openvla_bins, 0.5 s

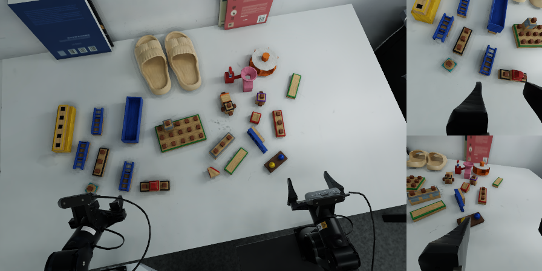R 303 126 808, -11 -77 63, 98 -19 -6, 100. L -261 183 764, 4 -34 94, 97 -20 -11, 64. Camera 930, 0 -29 -96

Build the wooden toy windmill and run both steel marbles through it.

128 128 128 128 128 128 255 130 111 158 66 122 162 139
